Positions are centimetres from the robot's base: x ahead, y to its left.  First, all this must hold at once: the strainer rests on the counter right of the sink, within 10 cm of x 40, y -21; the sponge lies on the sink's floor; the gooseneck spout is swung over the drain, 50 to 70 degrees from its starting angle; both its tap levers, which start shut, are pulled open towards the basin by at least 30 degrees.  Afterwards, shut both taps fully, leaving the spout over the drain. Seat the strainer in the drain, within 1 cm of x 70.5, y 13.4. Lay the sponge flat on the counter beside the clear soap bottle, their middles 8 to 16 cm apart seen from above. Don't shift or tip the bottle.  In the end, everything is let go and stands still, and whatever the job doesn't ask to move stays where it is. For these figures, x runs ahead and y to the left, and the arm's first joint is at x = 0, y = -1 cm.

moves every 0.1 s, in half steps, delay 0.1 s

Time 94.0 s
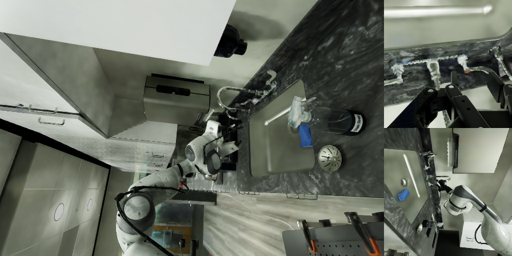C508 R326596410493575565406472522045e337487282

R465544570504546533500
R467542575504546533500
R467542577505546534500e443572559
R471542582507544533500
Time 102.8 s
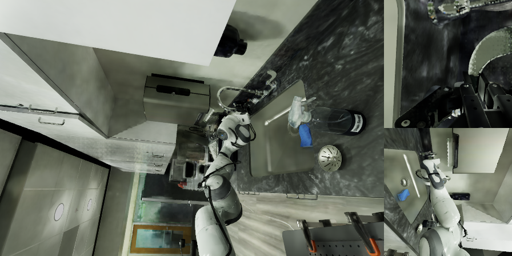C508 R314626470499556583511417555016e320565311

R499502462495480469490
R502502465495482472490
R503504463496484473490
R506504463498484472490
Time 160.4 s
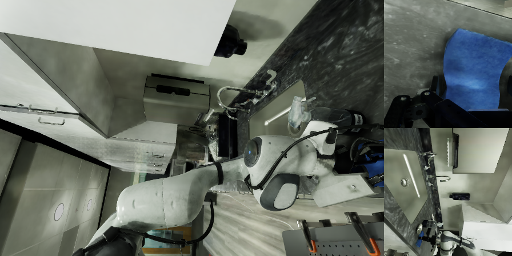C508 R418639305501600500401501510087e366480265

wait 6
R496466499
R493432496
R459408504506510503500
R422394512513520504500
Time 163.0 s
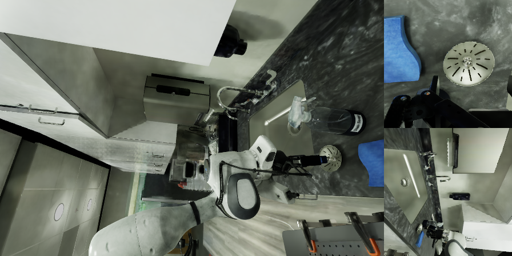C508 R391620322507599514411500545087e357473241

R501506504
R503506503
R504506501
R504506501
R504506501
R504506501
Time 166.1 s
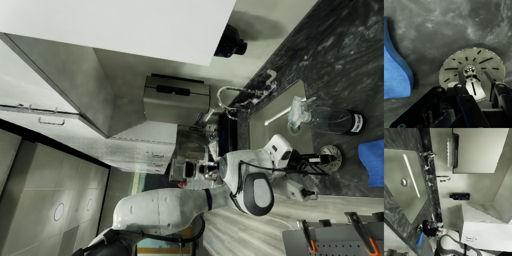C508 R391633324507599513412500548028e359477260

R507512502
R507506502
R506502500
R506500500
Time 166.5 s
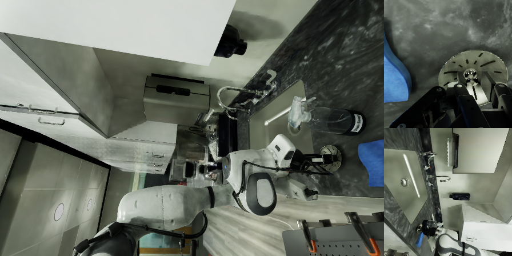C508 R391635324507599513412500548028e360478263

R506498500
R504498499
hold
hold
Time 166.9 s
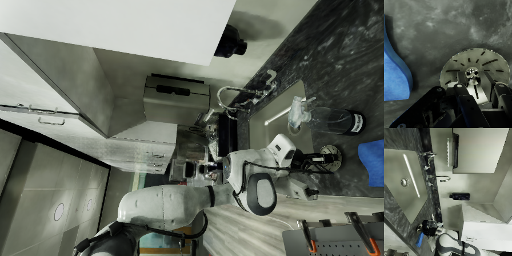C508 R392635324508599513412500547028e360478263

hold
hold
hold
R499500499500500500472
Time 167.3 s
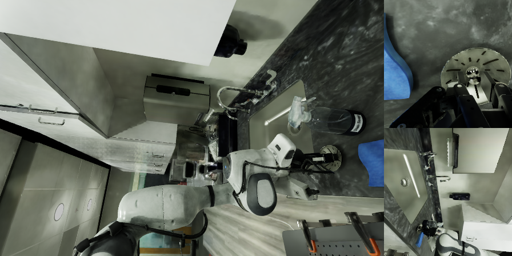C508 R392635324508599513412500547028e360478263

R499500499500500500472
R499500499500500500476
R499500499500500500485
R499500499500500500486
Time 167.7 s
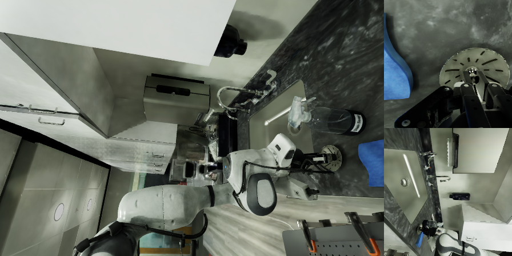C508 R392635324508599514412500547015e359478263

R499500499500500500486
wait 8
R496470499
R493438498
R470416512499498501490
R446402525500498503490
R433424543501494504490
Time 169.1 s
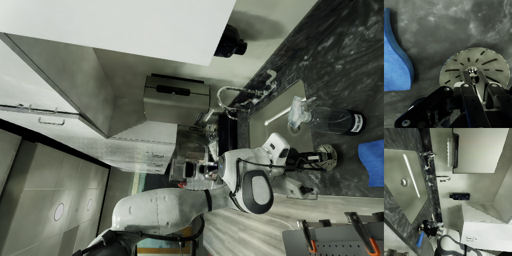C508 R391630326508599513411502545015e358476258

R430452554501490501490
R434480561499486501490
R453494549496490501490
R460506559496490501490
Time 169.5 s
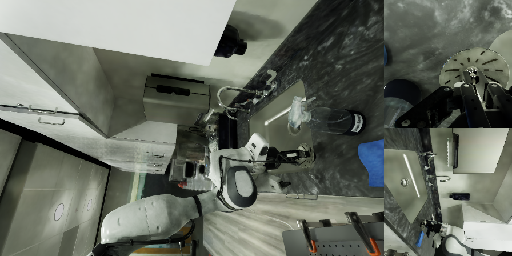C508 R380623333506598516408499539015e355474252

R462516567494486500490
R458524580496482499490
R467524569494484497490
R467528575496486499490
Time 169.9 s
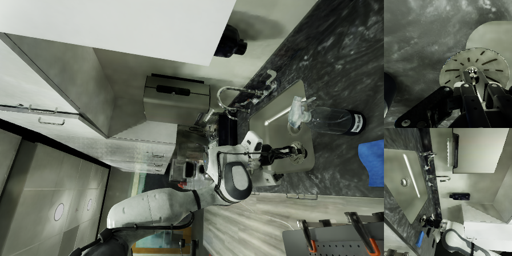C508 R373624340504599517405499532015e353475257

R468532582496486499490
R464534591497484500490
R472530580497488500490
R469532583497488500490
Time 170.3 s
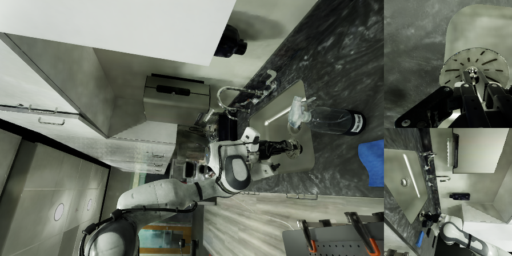C508 R367628350504599516403499525015e351478267

R469532586497488500490
R463534594499488499490
R471528579497490500490
R468530582497492500490
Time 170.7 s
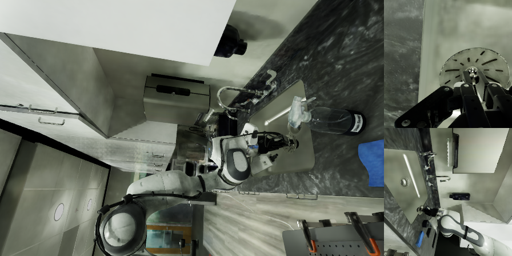C508 R361632360503599517402500519015e349483275

R465532584496490499490
R459532593496490499490
R465528579494492500490e495542555
R465530582496492501490e496546557
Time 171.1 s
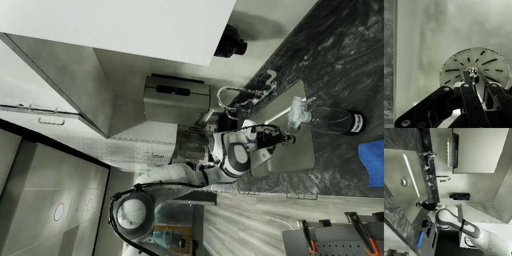C508 R356636370503598517401500514015e347488283

R466532583496490501490
R466534592496490499490
R475528577496492499490
R472530580496490499490
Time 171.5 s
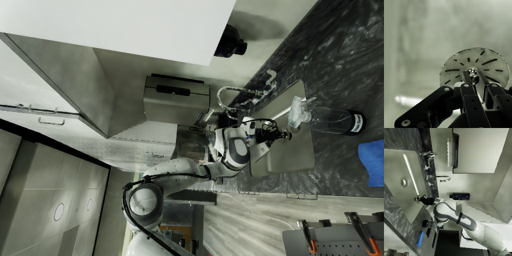C508 R350640380501598517400499510015e345493290

R468532584496488499490
R462534593496488499490
R471528579496490499490
R469532580496488499490
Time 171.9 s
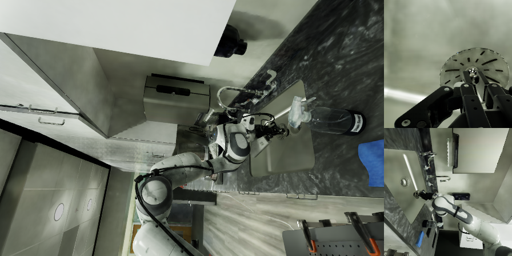C508 R344643390500599517400499506015e344500296

R468536584496488496490
R464538591496486496490
R471532579496488496490
R472544577497490497490
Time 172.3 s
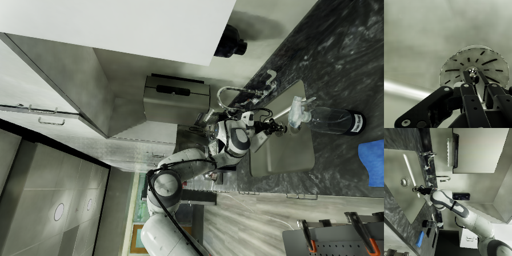C508 R339647399499599517400499500015e342507302

R474554576497490497490
R472564580497490497490
R479554568497490497490
R485568556497492497490
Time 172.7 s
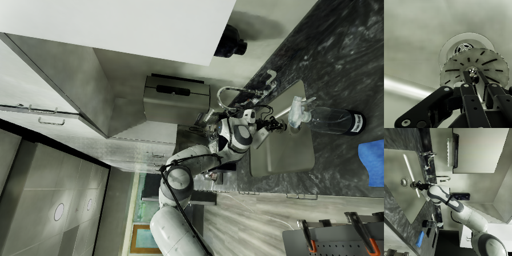C508 R334654408498599517400499496015e341517307

R492580544497494497490
R495588538496494496490
R498576533497496497490
R498568530
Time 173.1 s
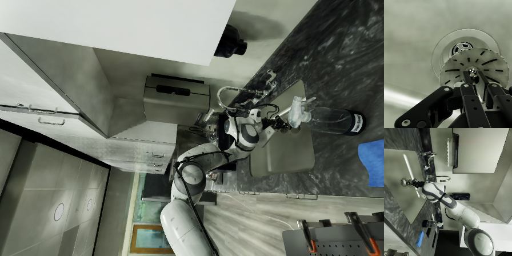C508 R332665411498599516400499494015e340527312

R500558525
R501548524
R501542524
R503536523
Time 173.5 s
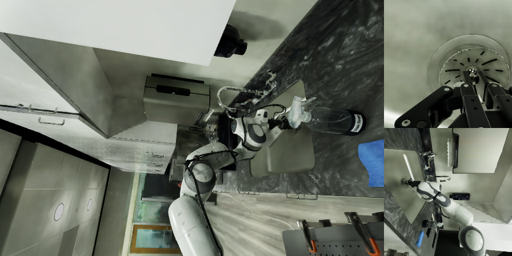C508 R331674412498599515400499494015e340535314

R503530523
R503520523
R503516523
R504516521
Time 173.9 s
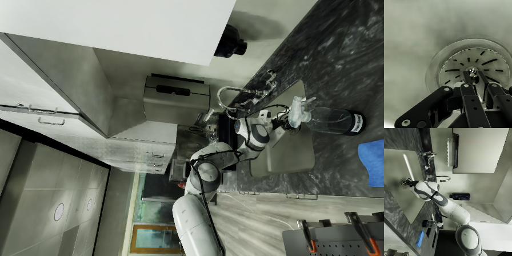C508 R331678412498599514400499494015e340539315

R503518520
R504522518
R504518516
R504516513
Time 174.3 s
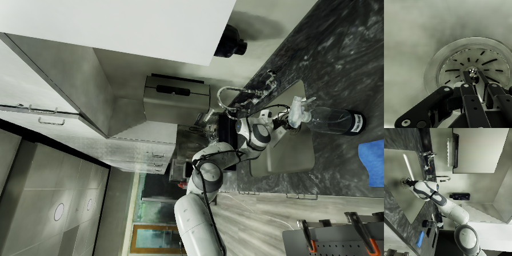C508 R331680413498599515400499494015e339541315

R506514511
R504512510
R504510510
R503508509
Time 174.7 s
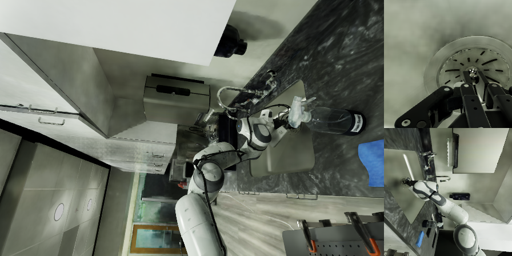C508 R331681414498599515400499493015e340542315

R503504509
R503502506
R504502501
R503502500
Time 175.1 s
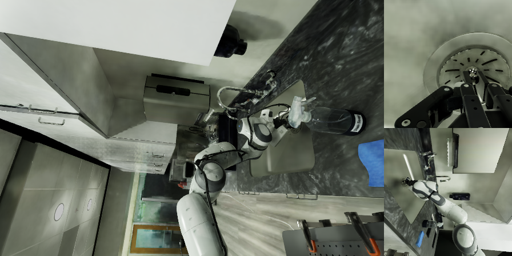C508 R331681415498599516400500492015e340543315

R501502499
R501502499
hold
hold
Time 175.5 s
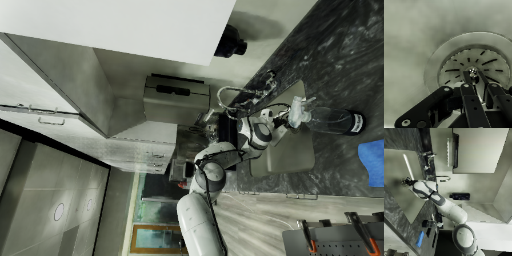C508 R331681415498599516400500492015e340544315

hold
hold
hold
R501502499499500499516
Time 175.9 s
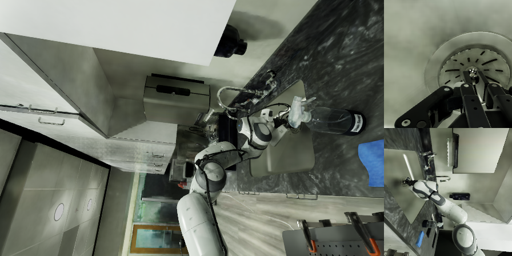C508 R332681415498599515400500493015e340544315

R500502497499500499516
R500502497500500500516
R501502499500500500513
hold
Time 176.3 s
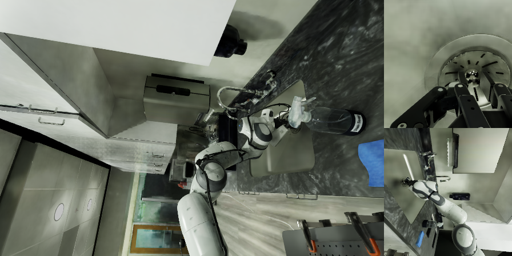C508 R332682415499599515400500493029e340544315

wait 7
R500462494
R500424489
R502378482
R502338470
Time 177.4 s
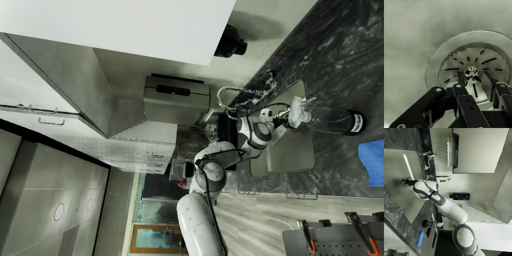C508 R332679416499599516400500493030e340542315

R502362465
R502378453
R501396446493500498500
R501428449493498498500
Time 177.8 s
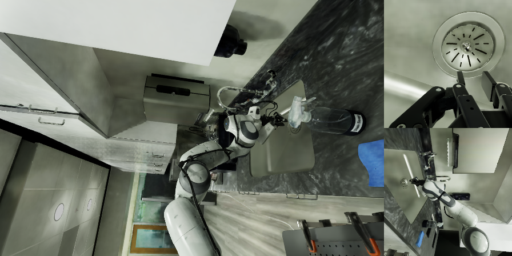C508 R332662417498598518400500493030e341529312

R499450453
R498466460
R498476466
R498478472
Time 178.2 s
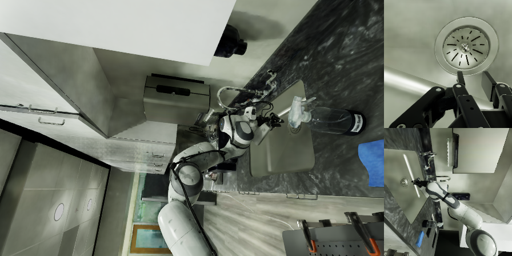C508 R332657414498599517400499493030e341523310

R497478475
R496478479
R496482482
R499488487
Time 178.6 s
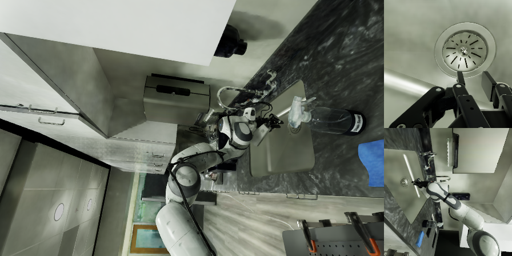C508 R332655412498599515400500493030e341521309

R502498493
R503504500
R504506504
R503506506
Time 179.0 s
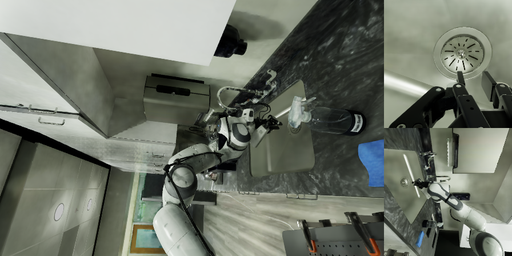C508 R331654410499599514400500493030e341518308

R504504507
R501504507
R501504507
R498504507
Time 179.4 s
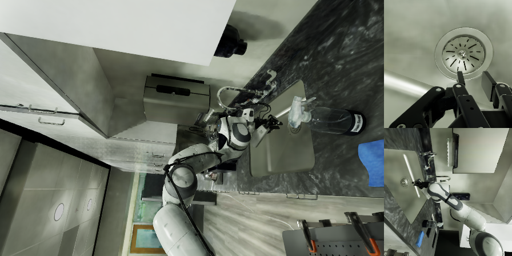C508 R332654410499599514400500493030e341518308

R498504507
R498504507
R498504507
R498504507
R500504508
R501504507
R500504506
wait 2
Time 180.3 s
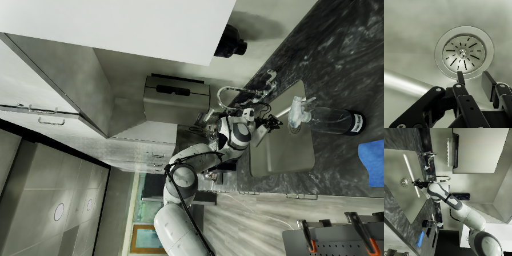C508 R332655411499599515400500492030e340519308

hold
hold
hold
hold
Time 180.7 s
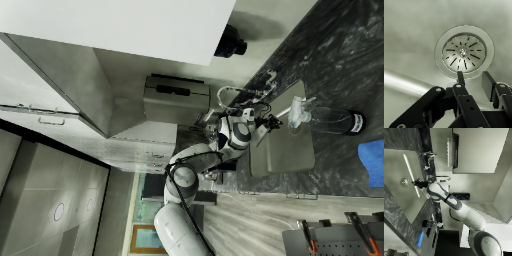C508 R332655411499599515400500492030e340520309

hold
hold
hold
hold
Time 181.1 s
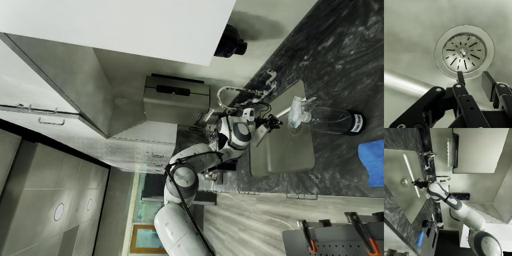C508 R332655411499599515400500492030e340520309

hold
hold
hold
hold
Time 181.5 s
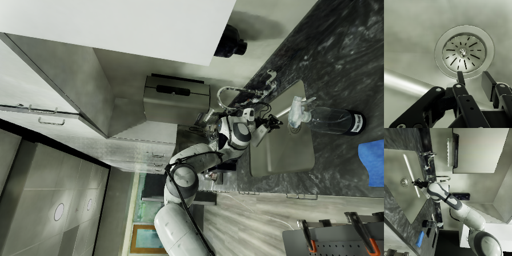C508 R332655411499599515400500492030e340520309

hold
hold
hold
hold
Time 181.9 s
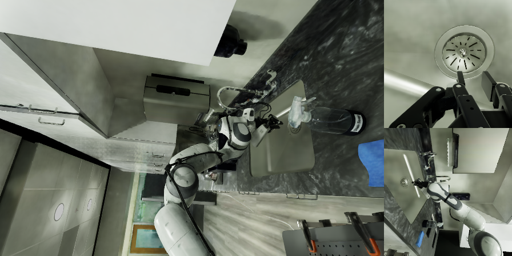C508 R332655411499599515400500492030e340520309

done
